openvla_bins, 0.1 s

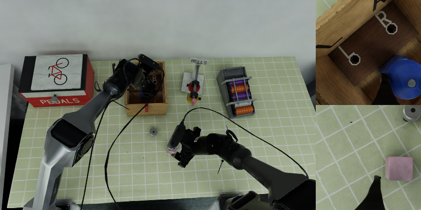R 75 152 856, -43 20 88, 44 -81 39, 64. L -50 -68 928, 16 15 98, 80 56 -22, 45. Camera 909, 4 -42 -91

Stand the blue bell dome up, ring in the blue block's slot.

128 128 128 128 128 128 163 129 127 128 129 129 129 88
